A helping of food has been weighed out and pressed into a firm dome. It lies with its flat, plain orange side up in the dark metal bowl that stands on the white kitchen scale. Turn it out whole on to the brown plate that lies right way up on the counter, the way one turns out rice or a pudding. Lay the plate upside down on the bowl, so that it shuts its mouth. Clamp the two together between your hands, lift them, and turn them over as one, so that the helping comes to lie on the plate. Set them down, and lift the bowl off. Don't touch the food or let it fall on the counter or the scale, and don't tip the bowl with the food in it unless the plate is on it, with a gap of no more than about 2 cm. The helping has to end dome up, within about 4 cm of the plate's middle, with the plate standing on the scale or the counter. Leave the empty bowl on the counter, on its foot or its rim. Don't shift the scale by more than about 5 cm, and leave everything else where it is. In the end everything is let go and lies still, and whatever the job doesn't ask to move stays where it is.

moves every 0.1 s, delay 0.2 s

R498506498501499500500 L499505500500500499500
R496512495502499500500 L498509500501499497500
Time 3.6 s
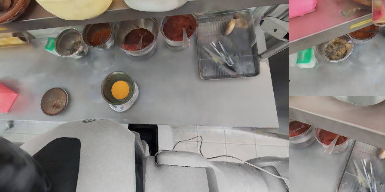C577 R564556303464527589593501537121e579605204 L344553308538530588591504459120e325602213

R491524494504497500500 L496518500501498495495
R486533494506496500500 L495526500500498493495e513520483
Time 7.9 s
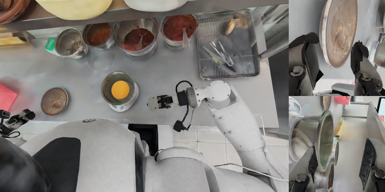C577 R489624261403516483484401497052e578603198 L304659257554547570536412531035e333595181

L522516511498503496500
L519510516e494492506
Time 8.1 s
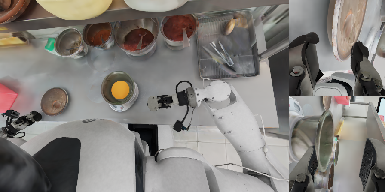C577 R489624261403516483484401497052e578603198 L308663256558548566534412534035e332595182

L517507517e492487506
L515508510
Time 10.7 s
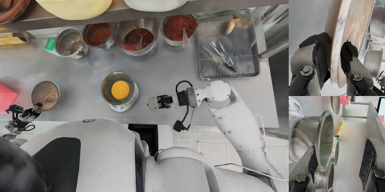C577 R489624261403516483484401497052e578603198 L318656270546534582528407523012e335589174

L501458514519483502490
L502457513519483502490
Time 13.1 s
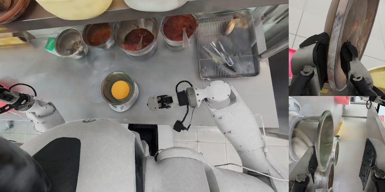C577 R489624261403516483484401497052e578603198 L359565278512404525589499455011e394642197

L555507512509496521490e473501506
L557512513508497522490
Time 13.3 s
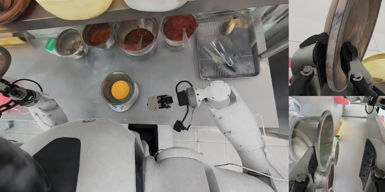C577 R489624261403516483484401497052e578603198 L370565280526405519590517459011e393643202

L556520513507497522490
L553524511507496521490e463496501
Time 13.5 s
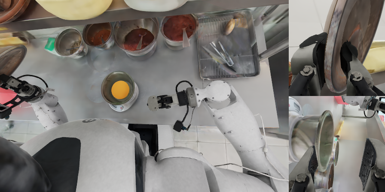C577 R489624261403516483484401497052e578603198 L382567282541410514587534464011e388643203

L550530510507497521490e459494499
L551537508506498522490
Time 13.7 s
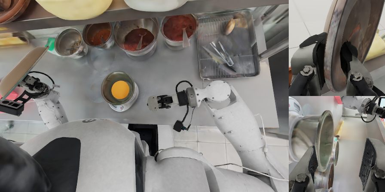C577 R489624261403516483484401497052e578603198 L393571284554417511582549470011e383643205

L546541507507498520490
L542542505508499519490e469492506
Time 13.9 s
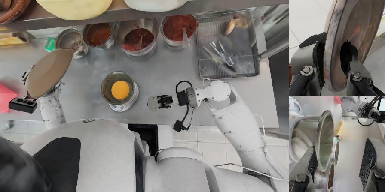C577 R489624261403516483484401497052e578603198 L404578286567426509573563475011e376642205

L539545503508500519490e463489505
L539550501507500520490
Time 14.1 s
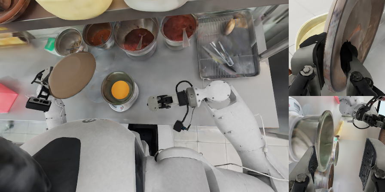C577 R489624261403516483484401497052e578603198 L413587287576436506564574481011e371641206

L533545500507500516490
L528540499507501513490e477490507
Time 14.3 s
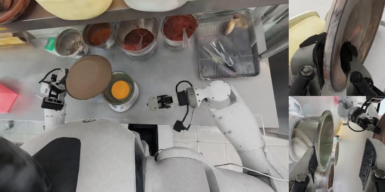C577 R489624261403516483484401497052e578603198 L421597288585448503552584487011e365639207

L523533498505501511490e472488507
L520530497503501510490
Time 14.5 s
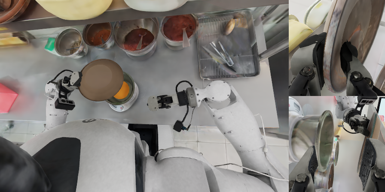C577 R489624261403516483484401497052e578603198 L427606288590457501543590492011e362638208

L514520497503501506490
L509513499503500504490e486493505
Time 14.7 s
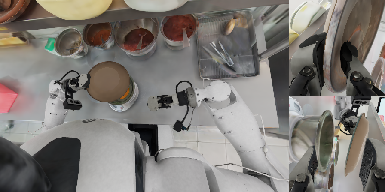C577 R489624261403516483484401497052e578603198 L432613287593465499535593495011e358636210

L505506500e486493504
L502503498
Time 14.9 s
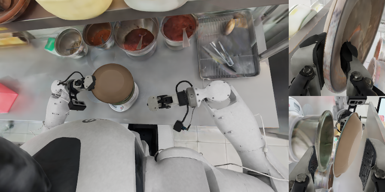C577 R489624261403516483484401497052e578603198 L434616287595468499532595497011e356635210

hold
hold
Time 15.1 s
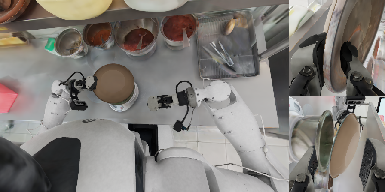C577 R489624261403516483484401497052e578603198 L435618287595470498530595498011e354634211

hold
R496504506500502502500 L501501499
R492508512500503503500 L500503498501500499490
R486516523499506505500 L499507496502500498490
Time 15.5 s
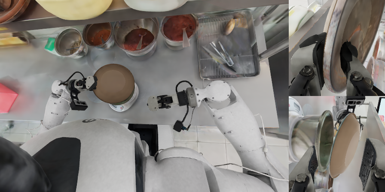C577 R488624261403515484485401497052e578604198 L435618287595470498530595498011e354634211

R481520532499508506500e499511527 L499510495503499498490e490494500
R477524536499508507494e488530524 L500511495503499498490e487492501
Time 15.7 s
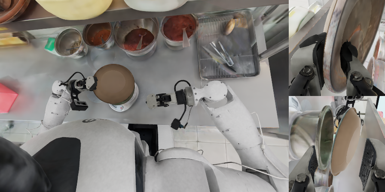C577 R486626265402513487488401498052e578604201 L434618286595469498531595500011e354634211

R476524537499508507494 L500513495
R474517531499507507500 L500510497
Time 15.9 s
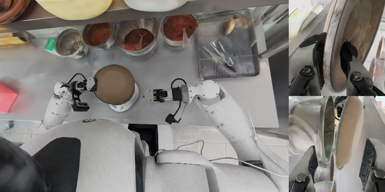C577 R482631272401508493492400499051e577608205 L434620285594467498533594503011e352633211

R475512524500505505500 L500508499501500500490
R476507515500502503500 L501508499e490494505
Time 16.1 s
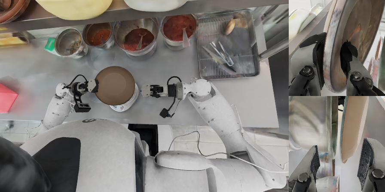C577 R478636279400503499497400500047e573616208 L434622285594467498533594503011e351632211

R477503509 L501507500e488492506
R484500505 L500506500
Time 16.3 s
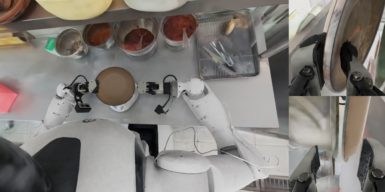C577 R473638283400501502499400500047e568623211 L434624284594466498534594504011e351632211

R489500502 L501503500
R495501501500500500460
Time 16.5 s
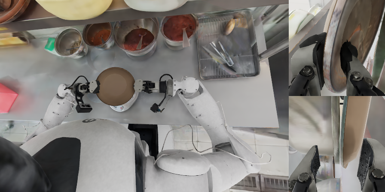C577 R469638285400500502500400500047e566626213 L434625284594467497533594504011e349630213

R498501500500500500460 Le495496502
R499500500500500500466 Le495496502
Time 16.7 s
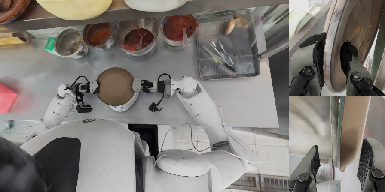C577 R467638285400500502500400500040e565627213 L434626284594467497533594504011e348630213

R499500500500500500486
R500501499500500500489
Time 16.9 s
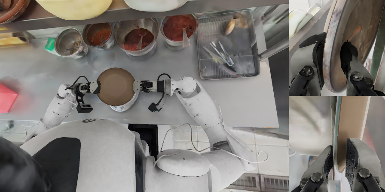C577 R467638285400500502500400500013e565627213 L434626284594467497533594504011e348630213

R500501499500500500490
R500501500500500500490
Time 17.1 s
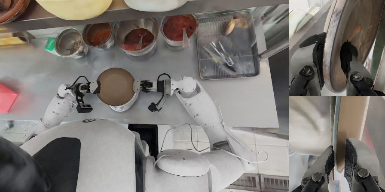C577 R467638285400499502501400499011e565627213 L434626284594467497533594504011e347630213

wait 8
L499498500500500500514
L499497500500500500506
L499496500500500500509
L498497500e490492503
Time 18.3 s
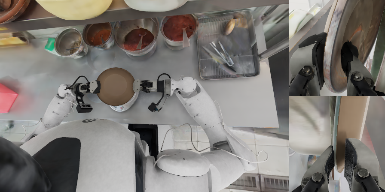C577 R467638285400499503501400499011e565627213 L434625284594467497534594504016e347630213

L496500500499500501500e487490504
L495505501499500503500
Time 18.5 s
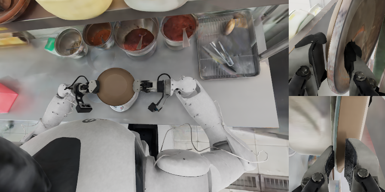C577 R467638285400499502501400500011e565627213 L434624284594466497534594504021e346629214

L493508503499500505500
L490511504498500506500
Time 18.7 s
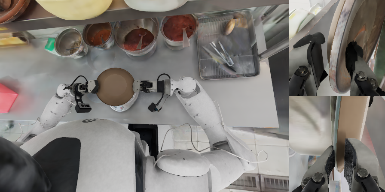C577 R466638285400499502501400500010e565627213 L433624284594467497533594503023e344627214

L488512505498500507500
R500500500500500499493 L487512505498500507500e485485507
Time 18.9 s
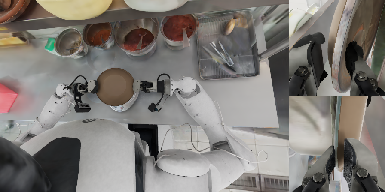C577 R466638285400499502501400500008e565627213 L432626285595470497530595503023e343626215

R500500500500500500494 L486512505498500507500e483483507
R500500500500500500494 L487513504498500508500
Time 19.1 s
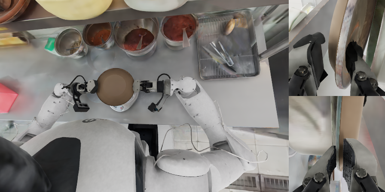C577 R466638285400499502501400500007e565627213 L430628285596473497527596501023e341624216

L487513503499500510500
L486512502499500512500
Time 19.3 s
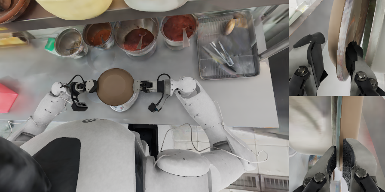C577 R466638285400500502500400500006e565627213 L428629286597478497522597500023e338621217

L485511502500499512504
L486511500500499512500
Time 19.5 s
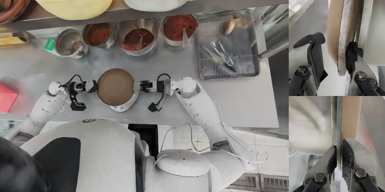C577 R467638285400500502500400500006e565627213 L425632287599484497516599500023e336619217

L489510499499500509506e487482502
L492509500500500507500e490485504
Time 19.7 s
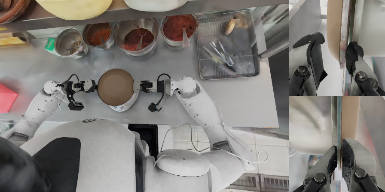C577 R467638285400500502500400500005e565627213 L423633287600492498508600500025e333615217

L496508499500500504500
L498505499
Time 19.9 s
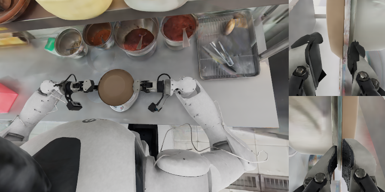C577 R467638285400500502500400500005e565627213 L421635287600497498503600500028e331612218

L499504499
L499504499
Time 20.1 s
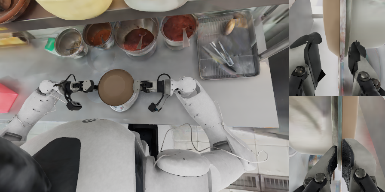C577 R467638285400500502500400500005e565627213 L420635288600499498501600501030e330611218

L499504499
L499504499
L499503499
L499502500
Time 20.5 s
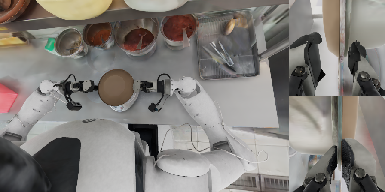C577 R467638285400500502500400500005e565627213 L421635287600499498501600501030e330611218

hold
hold
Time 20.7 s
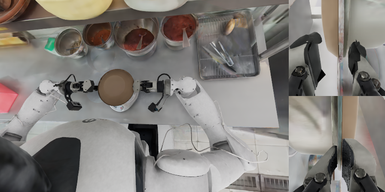C577 R467638285400500502500400500005e565627213 L420636287600499498501600501030e330611218

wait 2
R500501500500500500540 L501503500499500500527
R500502500500500500540 L502505500499500500527
R499504500500500500540 L505507502500500500517
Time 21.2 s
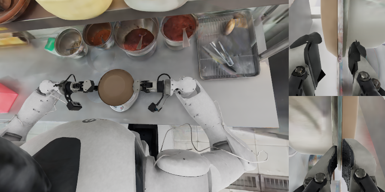C577 R467638285400500502500400500009e565627213 L420636287600500498500600500034e330611218

R497506500500500500523 L506509504
R495506501500500500510 L511508503
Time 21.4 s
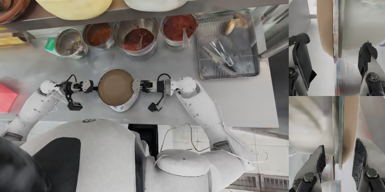C577 R467639286400500503500400500039e565627213 L421638287600500498500600500055e331612218

R495504503 L516507501
R493502502 L515502500
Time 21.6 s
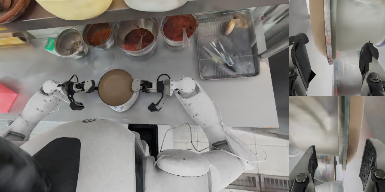C577 R466640286400500503500400500054e564628214 L422640288600500498500600500056e332614219

R491501501 L511499500
R492500500500500501495 L508497500501500499495
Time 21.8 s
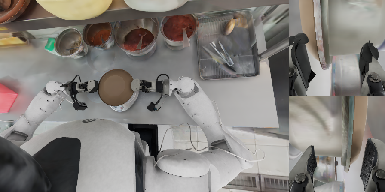C577 R465641286400500503500400500055e563628214 L425641288600500498500600500056e333615219

R494499500500500501495 L507498500500500499495
R495499499500500500490 L506498500500501500490
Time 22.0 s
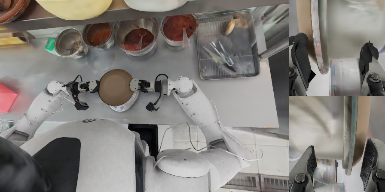C577 R463641286400500503500400500055e562629215 L427641288600500498500600500055e334616220

R494498499500499501490 L506498499500501499490
R494497498500499501490 L506498498500501499490
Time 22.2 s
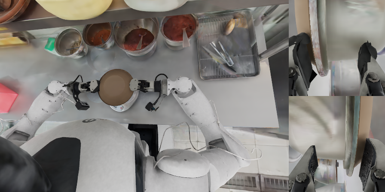C577 R463642287400501503499400500051e562630215 L427642288600501498499600500052e334616220

R494497496500499502490 L506498497500501499490
R494497495500499502495 L506498497500501499505
